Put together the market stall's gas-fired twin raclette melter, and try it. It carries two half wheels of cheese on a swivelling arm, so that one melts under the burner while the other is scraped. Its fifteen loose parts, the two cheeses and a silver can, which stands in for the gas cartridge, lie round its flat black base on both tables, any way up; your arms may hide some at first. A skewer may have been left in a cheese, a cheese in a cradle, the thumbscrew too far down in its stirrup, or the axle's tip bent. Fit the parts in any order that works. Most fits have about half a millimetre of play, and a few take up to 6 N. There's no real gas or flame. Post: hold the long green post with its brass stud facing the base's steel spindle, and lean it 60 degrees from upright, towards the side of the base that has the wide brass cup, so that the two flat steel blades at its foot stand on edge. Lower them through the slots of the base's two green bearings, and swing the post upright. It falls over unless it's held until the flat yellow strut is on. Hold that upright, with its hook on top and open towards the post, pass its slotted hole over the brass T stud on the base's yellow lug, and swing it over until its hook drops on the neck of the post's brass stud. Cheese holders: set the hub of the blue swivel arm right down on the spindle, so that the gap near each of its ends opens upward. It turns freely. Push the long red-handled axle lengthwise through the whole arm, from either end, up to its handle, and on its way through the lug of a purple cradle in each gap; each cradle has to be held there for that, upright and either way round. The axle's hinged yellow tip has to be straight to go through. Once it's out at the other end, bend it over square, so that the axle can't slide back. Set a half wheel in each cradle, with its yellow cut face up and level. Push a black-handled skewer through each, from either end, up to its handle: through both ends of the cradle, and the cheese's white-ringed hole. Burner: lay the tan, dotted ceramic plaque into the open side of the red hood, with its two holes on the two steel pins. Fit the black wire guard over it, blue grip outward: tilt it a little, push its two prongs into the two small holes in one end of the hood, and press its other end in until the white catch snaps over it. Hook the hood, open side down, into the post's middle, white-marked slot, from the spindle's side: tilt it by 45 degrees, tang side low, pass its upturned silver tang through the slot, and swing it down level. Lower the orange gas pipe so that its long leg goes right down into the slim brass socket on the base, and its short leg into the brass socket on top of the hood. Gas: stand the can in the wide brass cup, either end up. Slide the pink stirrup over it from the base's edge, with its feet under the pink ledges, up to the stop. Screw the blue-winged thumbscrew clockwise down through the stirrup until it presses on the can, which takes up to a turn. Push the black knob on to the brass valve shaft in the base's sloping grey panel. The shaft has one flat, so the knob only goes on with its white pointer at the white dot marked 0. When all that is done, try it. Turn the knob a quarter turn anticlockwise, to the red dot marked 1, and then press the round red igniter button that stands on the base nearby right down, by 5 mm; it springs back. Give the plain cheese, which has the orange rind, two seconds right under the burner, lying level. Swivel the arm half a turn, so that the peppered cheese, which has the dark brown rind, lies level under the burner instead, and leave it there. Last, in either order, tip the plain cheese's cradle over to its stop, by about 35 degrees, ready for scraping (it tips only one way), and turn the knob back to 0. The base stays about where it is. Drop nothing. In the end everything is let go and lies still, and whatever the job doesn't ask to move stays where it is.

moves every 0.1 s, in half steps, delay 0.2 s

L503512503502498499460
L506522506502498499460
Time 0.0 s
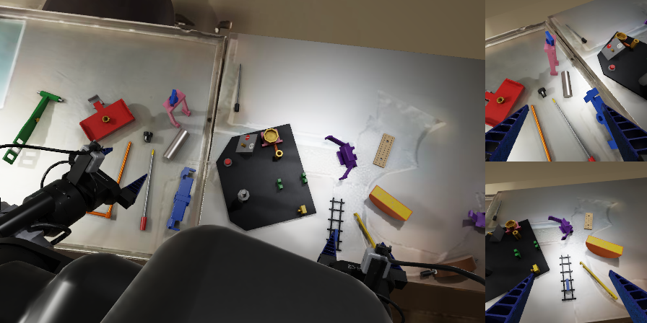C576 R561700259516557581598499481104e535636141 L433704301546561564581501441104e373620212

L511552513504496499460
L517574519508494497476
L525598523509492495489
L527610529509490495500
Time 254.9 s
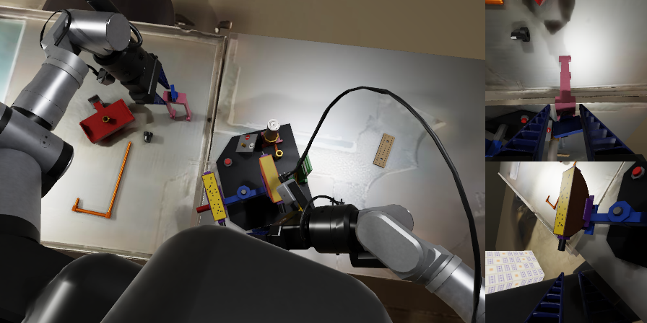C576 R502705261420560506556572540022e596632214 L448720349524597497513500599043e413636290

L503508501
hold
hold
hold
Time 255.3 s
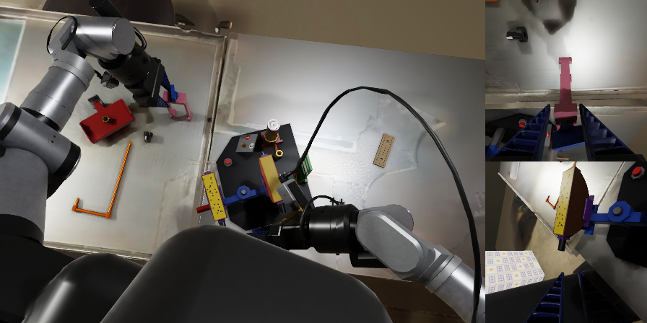C576 R502705261420560506556572540022e596632214 L449724349524597497513500599043e415637291

L499500503500500500460
L499500503500500500460
L500500500500498500472
L500500500500498500472
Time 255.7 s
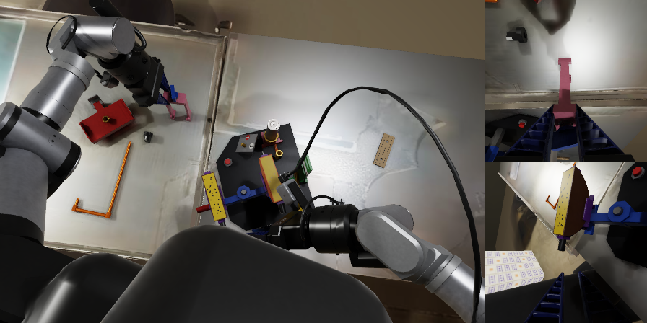C576 R502705261420560506556572540022e596632214 L449724349523597497513500599028e415637291

L500500500500500500472
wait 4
L500486500
L500472500
L517456500
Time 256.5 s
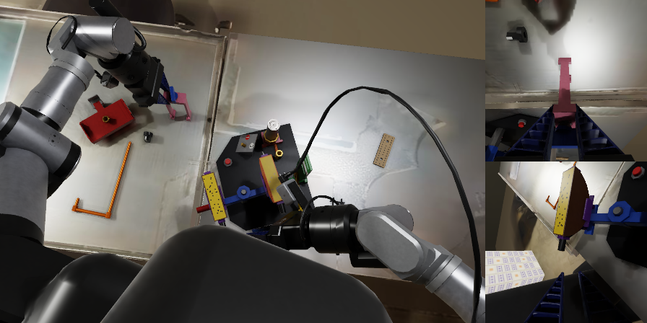C576 R502705261420560506556572540022e596632214 L449723349523597497512501599028e415636291

L535448498
L570444493
L593442489502498499490
L617448485501490497490
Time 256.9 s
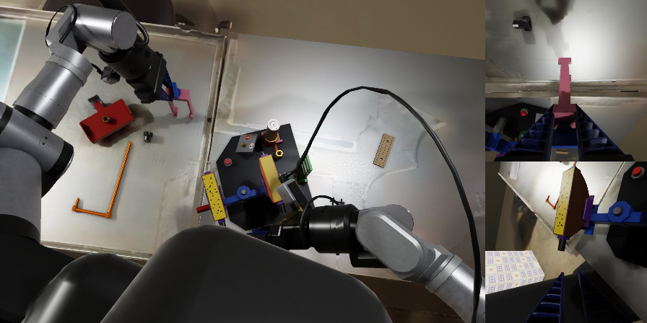C576 R502705261420560506556572540022e596632214 L452717348523597496511501599028e413635290

L623454483501482497490
L628466479501480497490
L631476480499478498490
L622490479499480498490
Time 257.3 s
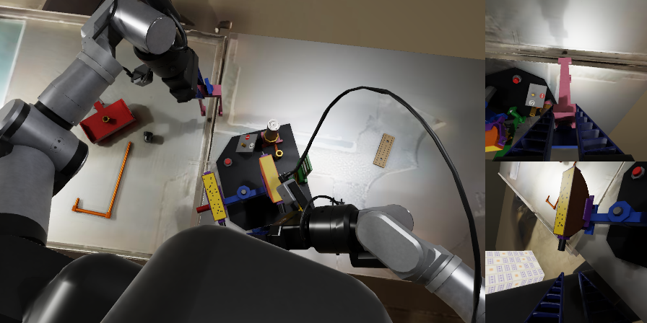C576 R502705261420560506556572540022e596632214 L476706345524597499498501600028e420637292

L614500482501480497490
L592510485499482498490
L576514488499486498490
L545526489499490498490
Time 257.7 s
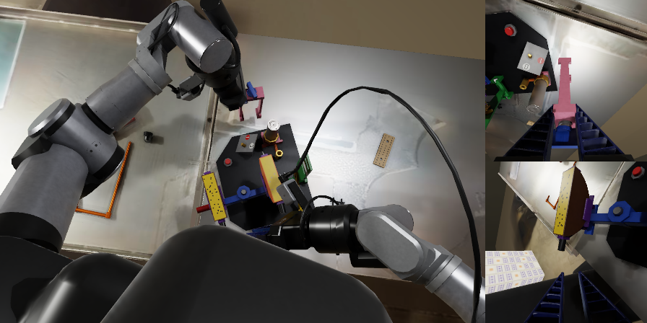C576 R502705261420560506556572540022e596632214 L501705341525597503482502598028e434639292

L525538481
L506534485
L502524489
L501512496
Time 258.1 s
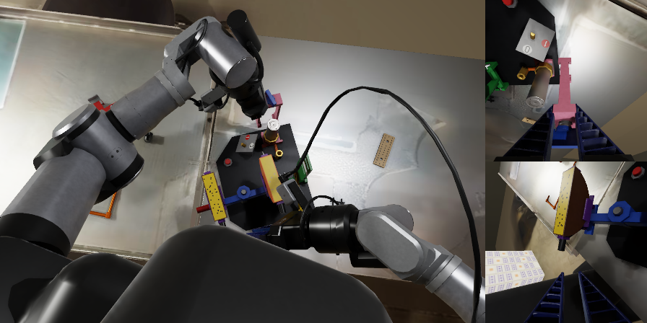C576 R502705261420560506556572540022e596632214 L510710339526596504477502597028e441641291

L499506496
hold
hold
hold
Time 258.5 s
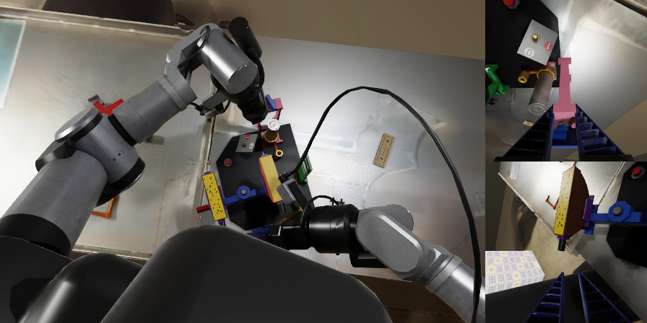C576 R502705261420560506556572540022e596632214 L510713337526597504477502597028e441642290

L499500498
L501502497
L502502495
L502502495
L503502490
L504502488
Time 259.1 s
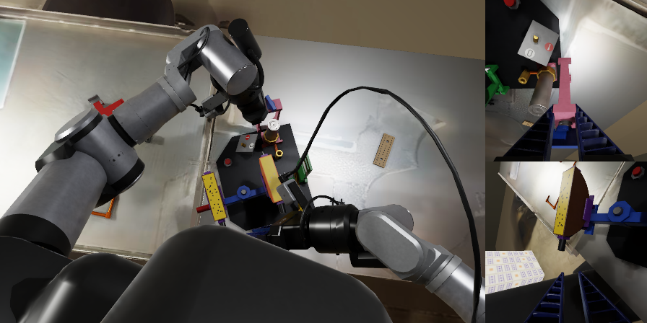C576 R502705261420560506556572540022e596632214 L510713337526597504476502597028e441642290

L504502486
L503502484
L502502482
L504502480
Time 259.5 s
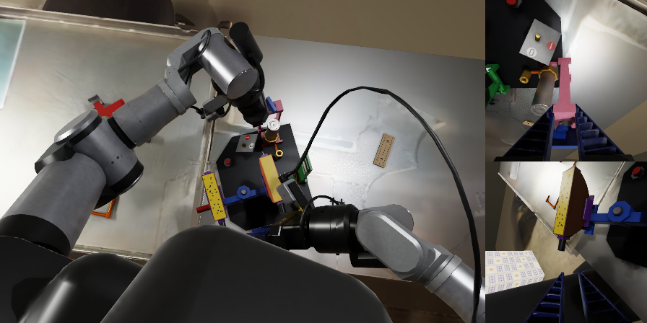C576 R502705261420560506556572540022e596632214 L511713336526596505476502597028e440643289

L502502482
L504502482
L504502482
L504502482
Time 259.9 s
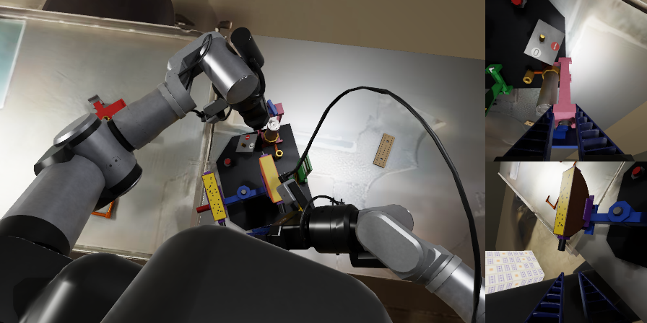C576 R502705261420560506556572540022e596632214 L511713334526596505476501597028e440644288

L503502484
L505502484
L504502482
L503502484
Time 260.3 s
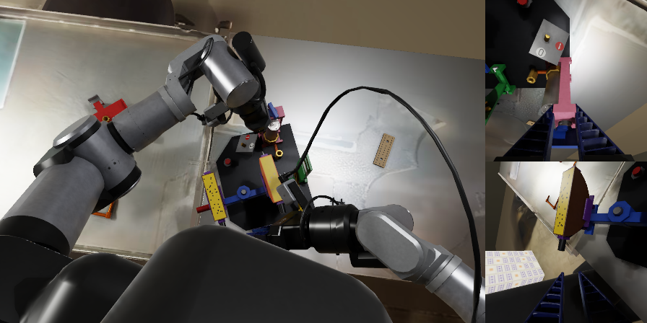C576 R502705261420560506556572540022e596632214 L511713332526596505476502597028e439645288

L504502486
L503502484
L505502484
L504502486
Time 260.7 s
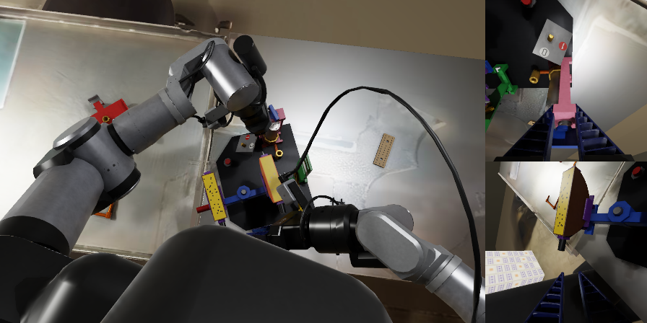C576 R502705261420560506556572540022e596632214 L512713331526596505476502597028e439645287

L503502484
L504502482
L504502486
L502502489
